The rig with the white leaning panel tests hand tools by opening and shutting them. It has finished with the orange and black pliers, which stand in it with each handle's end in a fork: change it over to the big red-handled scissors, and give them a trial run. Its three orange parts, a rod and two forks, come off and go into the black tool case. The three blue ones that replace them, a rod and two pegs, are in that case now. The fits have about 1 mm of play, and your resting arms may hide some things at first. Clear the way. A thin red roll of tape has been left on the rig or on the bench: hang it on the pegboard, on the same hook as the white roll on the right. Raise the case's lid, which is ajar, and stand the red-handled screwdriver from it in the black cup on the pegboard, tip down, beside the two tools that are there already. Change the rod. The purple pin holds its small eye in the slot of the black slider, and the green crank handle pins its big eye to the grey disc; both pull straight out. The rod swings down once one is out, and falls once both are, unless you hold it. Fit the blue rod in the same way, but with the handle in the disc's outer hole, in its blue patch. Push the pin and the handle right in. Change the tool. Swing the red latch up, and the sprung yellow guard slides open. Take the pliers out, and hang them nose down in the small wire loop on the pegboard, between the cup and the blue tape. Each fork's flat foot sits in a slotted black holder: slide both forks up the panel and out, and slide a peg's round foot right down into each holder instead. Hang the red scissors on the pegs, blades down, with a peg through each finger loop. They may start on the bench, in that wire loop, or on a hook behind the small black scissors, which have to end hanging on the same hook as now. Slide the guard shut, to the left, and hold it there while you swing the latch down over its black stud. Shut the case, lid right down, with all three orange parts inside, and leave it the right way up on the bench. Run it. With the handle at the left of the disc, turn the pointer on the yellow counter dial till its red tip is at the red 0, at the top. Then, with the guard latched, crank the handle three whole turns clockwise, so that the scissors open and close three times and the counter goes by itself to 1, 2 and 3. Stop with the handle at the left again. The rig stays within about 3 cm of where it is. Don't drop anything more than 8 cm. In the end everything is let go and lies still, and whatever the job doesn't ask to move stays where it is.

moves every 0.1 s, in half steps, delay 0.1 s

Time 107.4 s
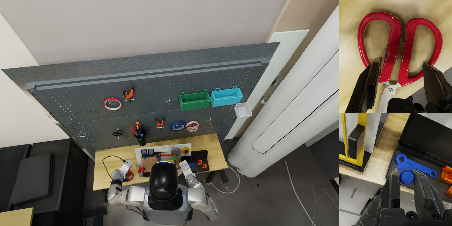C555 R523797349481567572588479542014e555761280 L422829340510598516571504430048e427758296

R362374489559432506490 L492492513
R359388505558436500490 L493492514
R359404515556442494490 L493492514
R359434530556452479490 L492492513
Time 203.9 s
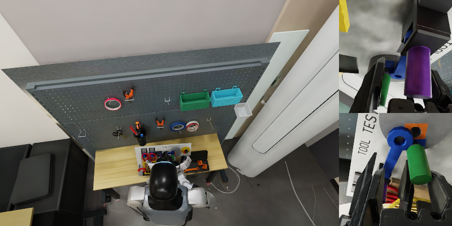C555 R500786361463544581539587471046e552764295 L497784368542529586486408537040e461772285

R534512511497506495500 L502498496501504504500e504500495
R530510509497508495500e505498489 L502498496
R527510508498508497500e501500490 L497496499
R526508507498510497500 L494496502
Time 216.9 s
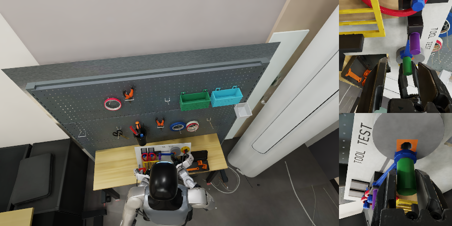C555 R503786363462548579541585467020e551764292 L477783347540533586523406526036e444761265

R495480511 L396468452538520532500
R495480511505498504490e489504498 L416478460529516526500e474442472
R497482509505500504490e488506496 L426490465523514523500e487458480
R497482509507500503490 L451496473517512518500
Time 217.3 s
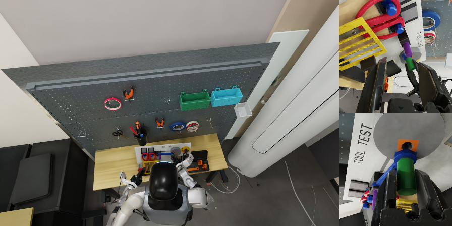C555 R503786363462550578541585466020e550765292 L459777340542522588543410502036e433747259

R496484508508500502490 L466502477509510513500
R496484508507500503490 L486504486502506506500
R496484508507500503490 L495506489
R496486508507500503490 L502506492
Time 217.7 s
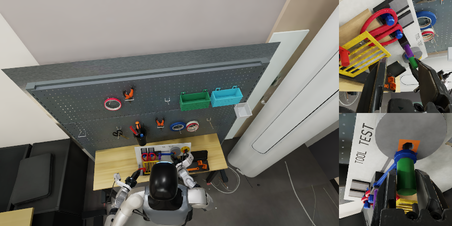C555 R503785363462550578541585466020e550765291 L453776338544519588550414493036e432744258

R496486508507500503490 L502508492494504499500
R496486508507500503490 L502508492494504499500
R497486507507500503490 L502508492494502499500
R497486507507500503490 L503508491
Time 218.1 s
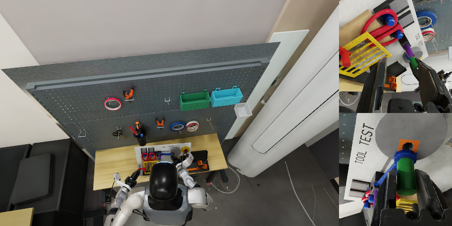C555 R503785363462550578541585466020e550765291 L453777338544519588550414493036e432744258

R497486507507500503490 L503506491
R497486507 L503506491494502499500
R497486507 L504506492494504499500
R497488507 L504506492
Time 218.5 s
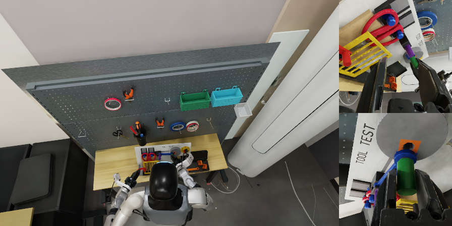C555 R503785363462549578541585467020e550765291 L452777337544519588551414494036e432744258

R497488507 L504504492
R497488507 L504506492
R497488507 L504506492
R496484508 L506506491
R494482509 L506506491
R495480511 L504506492
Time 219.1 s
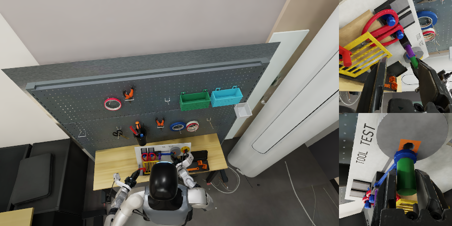C555 R503785364462549578541585467020e550765291 L452777337544519588551414494036e432744258

R495476511 L504506492
R495476511507500503490 L504506492
R495478511505500504490 L506506491
R497482509505500504490 L506506491
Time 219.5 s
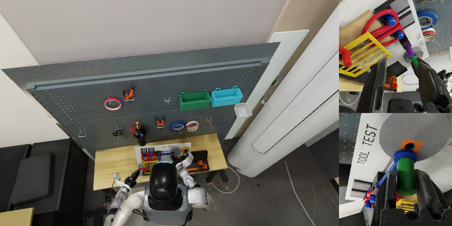C555 R503785364462550578542585467020e550765292 L452777337544520588551414494036e432744258

R496482508505500504490 L503504493
R496482508507500503490 L504504495
R496482508507500503490 L504504495
R496482508507500503490 L504504495
R496482508507500503490 L503504493
R497482509507500503490 L503504493
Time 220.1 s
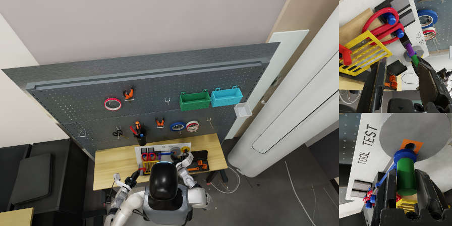C555 R503784364462550578541584466020e550765292 L453777337545520587551414494036e432744258

R496484508507500503490 L504504495
R496486508507500503490 L504504495
R496486508507500503490 L504504495
R496486508507500503490 L504504495
R496486508507500503490 L504504495
R496486508507500503490 L502504496
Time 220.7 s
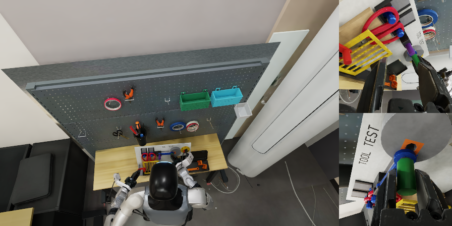C555 R503784364462550578541585466020e549765292 L453777337545520587550414494036e432744258

R497486507507500503490 L501502497
R496486508507500503490
R496486508507500503490
R497486507507500503490
R497488507504500502540
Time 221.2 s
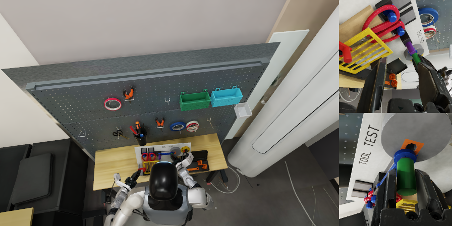C555 R503784364462550578541585466020e549765292 L453777337545521587550414494036e432744258

R496490505504500502540
R498498501500500500540
R502506496497500499533
R507504486496500498520
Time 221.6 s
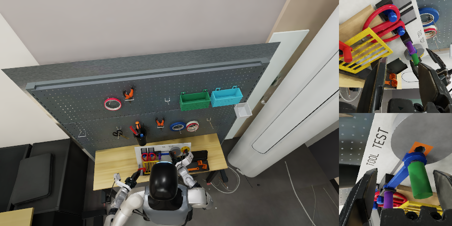C555 R502782365461547579540586469068e549765292 L453777337545521587550414494036e432744258

R512500478496500498508
R530490458
R549484448
R581508455496528483500e510488428
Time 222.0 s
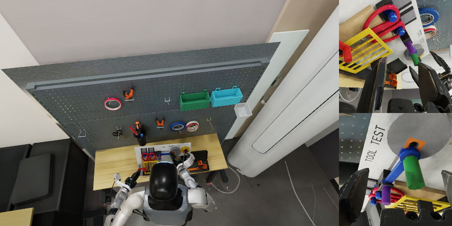C555 R506781361462548579540586468082e551764289 L453777337545521587550414495036e432744258

R602536473493552471500e473502431
R630562492485570460500
R649578499474572455500
R650582512460566462500
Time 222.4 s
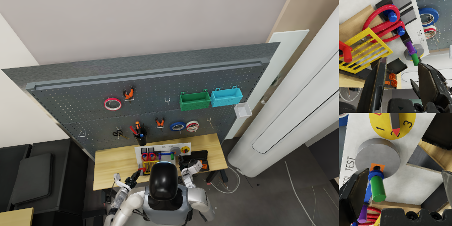C555 R523787357493556583541577451082e549764280 L453777337545521587550414495036e432744258

R646582520451562470500
R622574534443544483500
R599574537436532495500
R569564535439512502500
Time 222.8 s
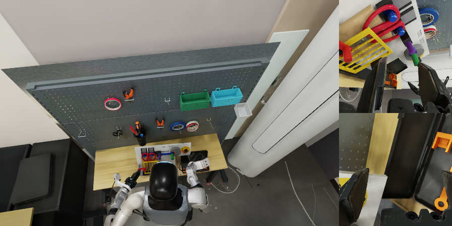C555 R545797364527572564531556423082e548765291 L453777337545521587550414495036e432744258

R551558529443502509500
R530546516456498510500
R520536508467496508500
R512524497481498503500
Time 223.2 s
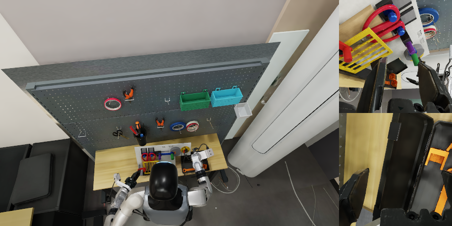C555 R552804372524587542529535411082e550762307 L453777337545521587550414495036e432744258

R513514494488500501500e494500506
R508506494e494504499
R508504494
R511502495
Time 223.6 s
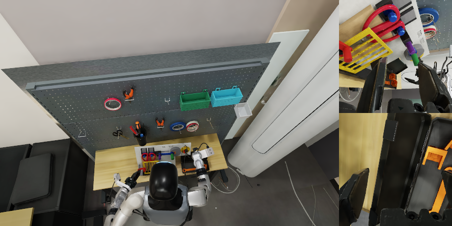C555 R552806372522590537529531409082e549761309 L453777337545521587550414495036e432744258

R510502493
R508502494
R508502494
R508502494
R508502494
R508502494
R507502496
R507500496
R505500497
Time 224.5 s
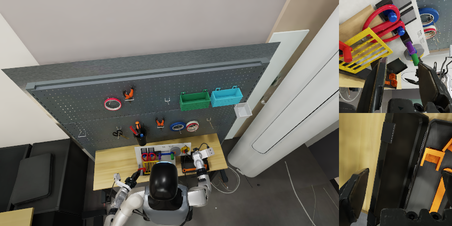C555 R553806371523590537529530409082e549761309 L453777337545521587550414495036e432744258

R504500499
hold
hold
hold
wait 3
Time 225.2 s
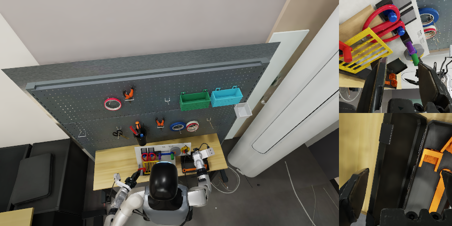C555 R554806371523590536529529409082e549761309 L453777337545521587550414495036e432744258

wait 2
R502508503
R503514508501500497500
R504526514
R506532516
R509548518
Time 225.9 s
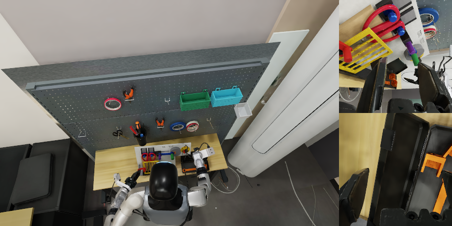C555 R555808373525590536529529409082e548760311 L453777337545521587550414495036e432744258

R512560518
R510562515
R511560509
R508536494
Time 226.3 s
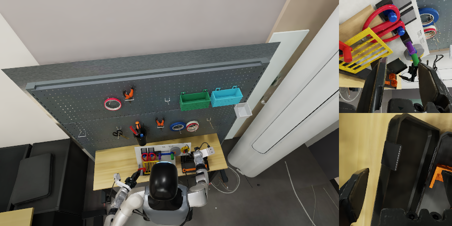C555 R557816378525589537528530409082e546758317 L453777337545521587550414495036e432744258

R505520479
R500496478
R499486477
R499480477
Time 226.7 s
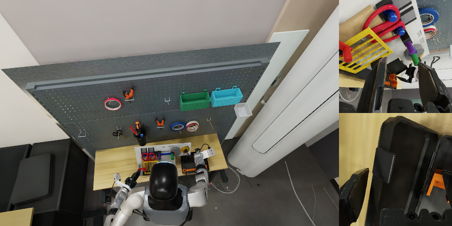C555 R559819376525589537529530409082e546758317 L453777337545521587550414495036e432744258

R497478478
R497478478
R497478478e503518464
R498484472e500518461
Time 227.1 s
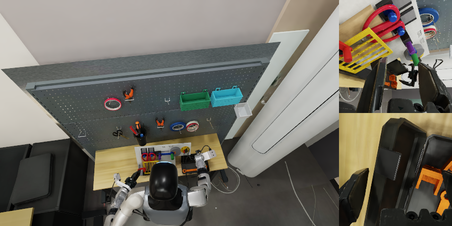C555 R559816371525590536529529409082e549761310 L453777337545521587550414495036e432744258

R503486469
R505492461
R503498455
R505504443
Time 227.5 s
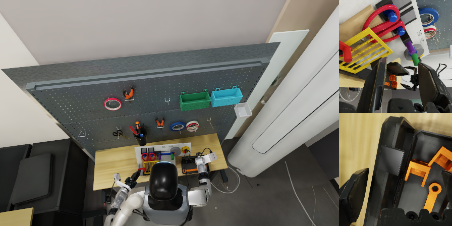C555 R559814365524590537529530409082e549763303 L453777337545521587550414495036e432744258

R506510438
R505514443
R504518449
R504524456
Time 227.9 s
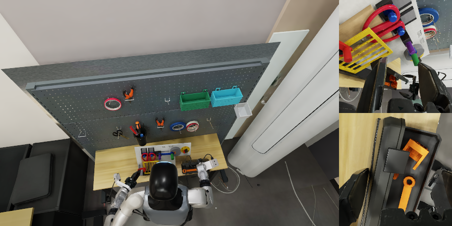C555 R560816355524590536529529409082e551764293 L453777337545521587550414495036e432744258

R505528461
R502528470
R499530474
R499530477
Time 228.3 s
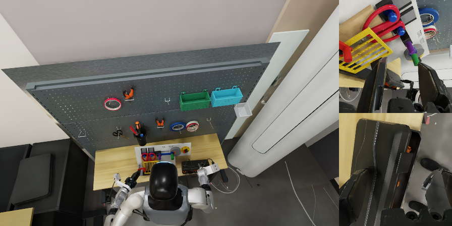C555 R562820350525589537529530409082e551765288 L453777337545521587550414495036e432744258

R497530478
R497530481
R497528481
R496526483
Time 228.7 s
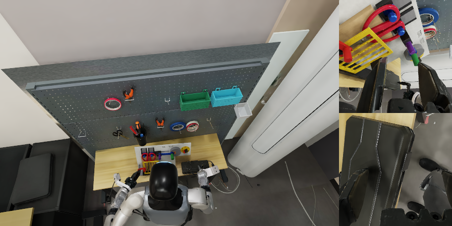C555 R562824347525589537529530409082e550765287 L453777337545521587550414495036e432744258

R496524486
R496520486
R495518482
R493516478494498502500
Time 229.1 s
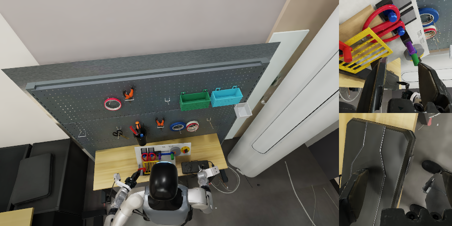C555 R563825349525588540529533410082e550765288 L453777337545521587550414495036e432744258

R493516478491498501500
R493516478491498501500
R493516478491500501500
R494516477491500501500
R494516477491500501500
R492516477492500503500
R493516478491500501500
R493516478491500501500
R492516477491498501500
R492516477492500503500
R492516477492500503500
R496502483494500502460
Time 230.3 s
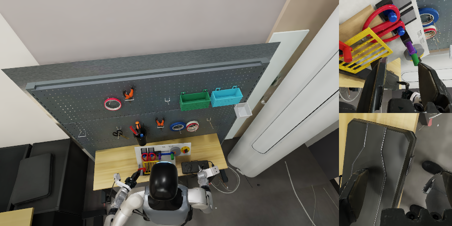C555 R563825349525588540530533410082e550765288 L453777337545521587550414495036e432744258

R496490491494498502460
R496450493493500500462
R495414496496500501482
R487408506512480482493
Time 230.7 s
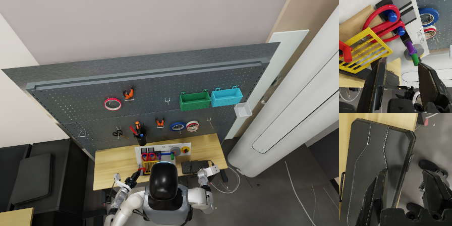C555 R563820348526589537531529409035e551764287 L453777337545521587550414495036e432744258

R478424507525458462500
R473448506533434437500
R466456513538420424500
R461460517535412416500
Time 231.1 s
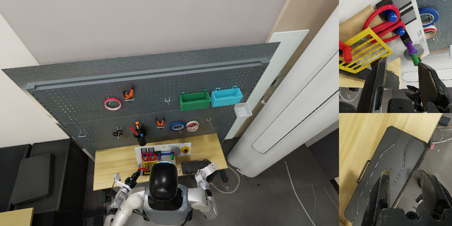C555 R560808350534575556560529425031e554762280 L453777337545521587550414495036e432744258

R453460517533412413500
R451462516526414410500
R448464513522416408500
R447468514516418405500
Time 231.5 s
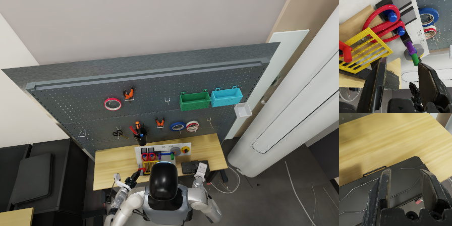C555 R555800354529544585595496470031e558759278 L453777337545521587550414495036e432744258

R447470514513420405500
R448474513509422402500
R451478509507426399500
R449480510505430396500e531470528
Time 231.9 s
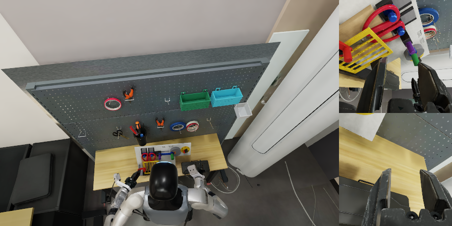C555 R546792359503525597580442512031e565754283 L453777337545521587550414495036e432744258

R447478511504434394500e527470533
R450478515501442391500
R452478515503448390500
R455482511503464397500
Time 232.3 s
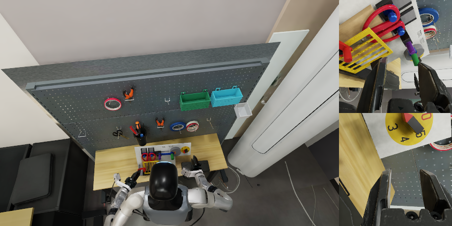C555 R537787364480527594519407531031e570749291 L453777337545521587550414495036e432744258

R461484507503478404500
R468486502505492422500
R472488497507500435500
R479496495505504453500
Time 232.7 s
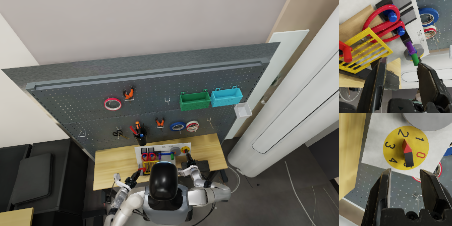C555 R529783367483535592463411528031e569748301 L453777337545521587550414495036e432744258

R487496494504504466500
R498502494501504483500
R498502494500502493500
R499504496
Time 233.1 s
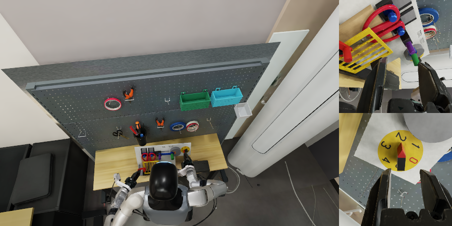C555 R527782367491535593448419526031e565750306 L453777337545521587550414495036e432744258

R498504497
hold
hold
hold
hold
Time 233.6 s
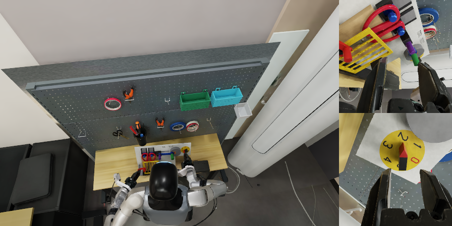C555 R527783366492536593447419527031e565750306 L453777337545521587550414495036e432744258

hold
hold
hold
hold
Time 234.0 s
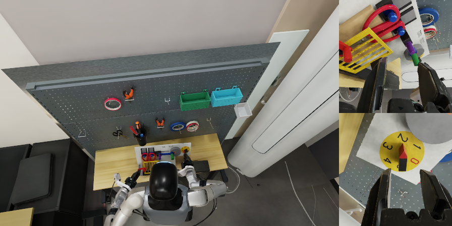C555 R527783366492536593447419526031e565750306 L453777337545521587550414495036e432744258

R501502504497498499500
R501506509
R499510517496496498500
R501510523496498498500
R500512532
R497514536
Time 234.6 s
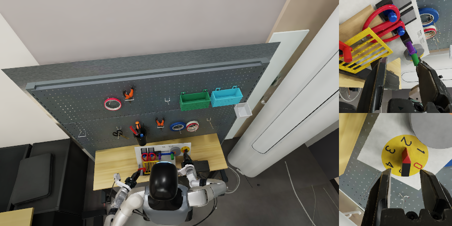C555 R527785369491538592446421527031e565750308 L453777337545521587550414495036e432744258

R498512533
R499508527
R501502516
R499498510
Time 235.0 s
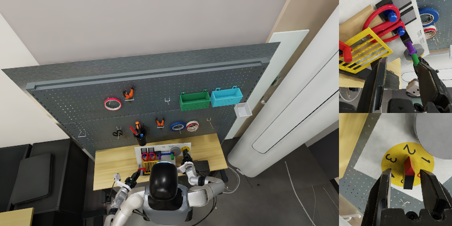C555 R526787373491539592446421528031e563750309 L453777337545521587550414495036e432744258

R500496507
R500494507
R499494506
R501494504
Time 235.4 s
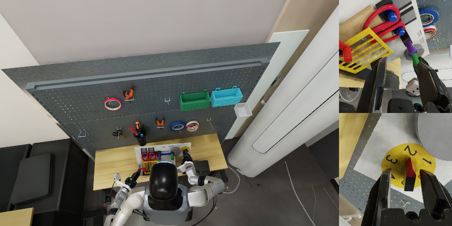C555 R526787374491539592446421528031e563751310 L453777337545521587550414495036e432744258

R501494504
R501494504
R499494506
R501494504
R501496504
R499496503
R499496503
R499496503
R499496503
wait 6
R501500502500500500468
R500502500500498500468
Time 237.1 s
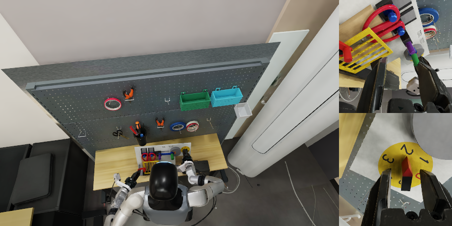C555 R526786374491539592446421528024e563750310 L453777337545521587550414495036e432744258

R500500500502498499482
R500500500502498499491
R500500500499504510491
R500502500499508520491
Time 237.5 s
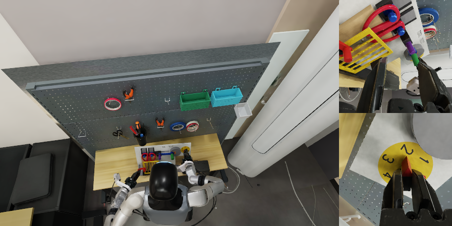C555 R526786374490539592447420528010e563751310 L453777337545521587550414495036e432744258

R500500500496518544491
R500500500494524562491
R500500500491532580491
R501500502491536590491
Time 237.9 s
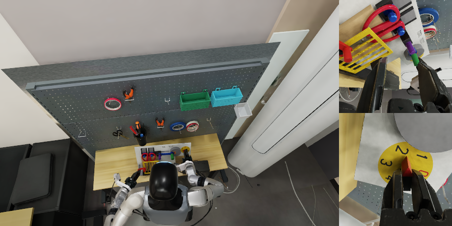C555 R526786374490538592473410534010e562754306 L453777337545521587550414495036e432744258

R501498502490538596491
R501500502489538599491
R501498502489540599491
R500498500489538599491
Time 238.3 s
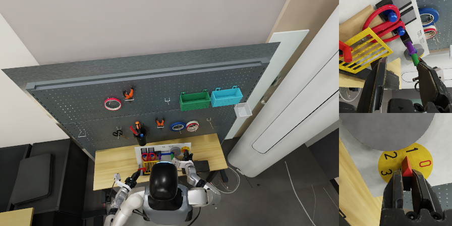C555 R526786374490537592533414538010e558760298 L453777337545521587550414495036e432744258

R500500500489538599491
R498500501489538599491
R498500501490536593491
R498500501490532586491
